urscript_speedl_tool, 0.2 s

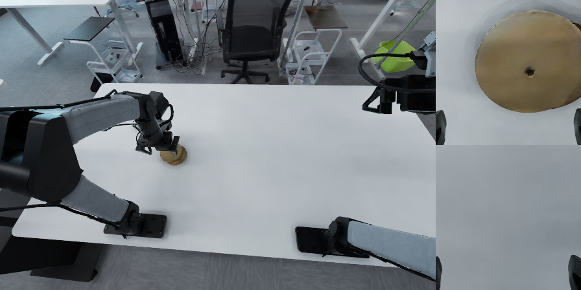R 387 302 271, 3 88 48, 100 1 -9, 98. L -236 560 302, -3 100 -7, 100 3 -5, 97. Camera 620, -4 86 50, 100 4 0

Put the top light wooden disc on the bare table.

speedl(in_tool([0.000, 0.000, 0.000, 0.00, 0.00, 0.00]), a=5) # right
rq_move(0) # right
speedl(in_tool([-0.013, 0.014, 0.021, 0.00, -0.02, 0.15]), a=5) # left
rq_move(0) # left
